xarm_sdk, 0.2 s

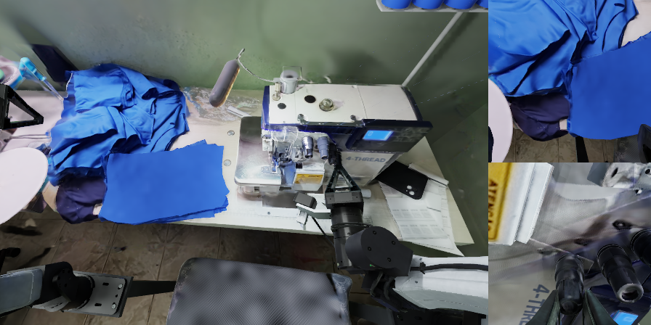R 284 -175 156, 100 0 0, 0 39 92, 18. L 268 451 318, 45 2 -89, 2 -100 -2, 98. Camera 56 6 575, 50 7 -86, 9 -100 -3
right.set_servo_cartesian([283.9, -175.4, 156.3, 90.0, 23.0, 90.0])
right.set_gripper_position(155)
left.set_servo_cartesian([267.9, 451.3, 317.9, -179.0, -26.7, 0.7])
left.set_gripper_position(850)

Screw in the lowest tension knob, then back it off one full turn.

right.set_servo_cartesian([280.7, -174.9, 156.6, 90.3, 23.6, 91.1])
right.set_gripper_position(270)
left.set_servo_cartesian([268.1, 451.4, 318.1, -179.0, -26.7, 0.7])
